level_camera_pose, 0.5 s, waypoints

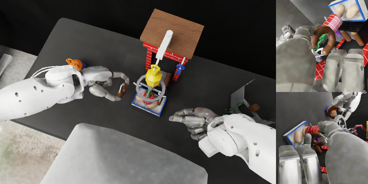R 122 670 127, -90 45 0, -43 -86 -28, 27, tips -46 -80 195, -44 -112 195, -22 -77 96, -3 -81 91, 17 -87 82. L -66 705 239, 63 68 -37, 41 12 91, 56, tips -48 71 198, -49 140 197, -17 82 97, 2 84 90, 22 86 82. Camera 875, 0 95 32, 100 0 0
R531668282410545500457414472027t500500500i500500500m500500500r500500500l500500500 L483676310563568463541512591056t500500500i500500500m500500500r500500500l500500500

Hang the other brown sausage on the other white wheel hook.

R565656288407537501469425442030t500499500i500501500 L490676317560576475539500592013t500499500i500499500
